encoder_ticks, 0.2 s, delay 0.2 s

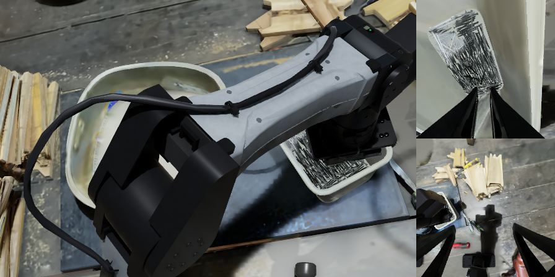R joints -13 75 95 -82 -7 -12, 272 -268 316, 48 2 -88, 2 -100 -1, 98. L joints -46 121 96 -65 -2 -58, 284 -57 61, 2 2 -100, 22 -98 -1, 23. Camera 0 0 719, 42 19 -89, 7 -98 -17
1905,2901,3128,1114,1967,1916,98,1525,3423,3143,1305,2031,1384,23

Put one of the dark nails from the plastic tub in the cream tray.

1905,2901,3128,1114,1967,1916,98,1536,3437,3141,1305,2059,1332,22
